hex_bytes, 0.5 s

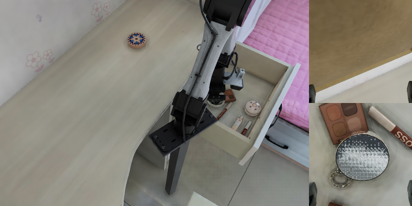R 239 837 578, 16 99 6, -6 7 -100, 98. L -529 401 266, -48 53 70, 83 1 56, 98. Camera 946, 0 85 53, 100 0 0

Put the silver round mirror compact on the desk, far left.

8027FC7FD8088097FB009800800800800800800000
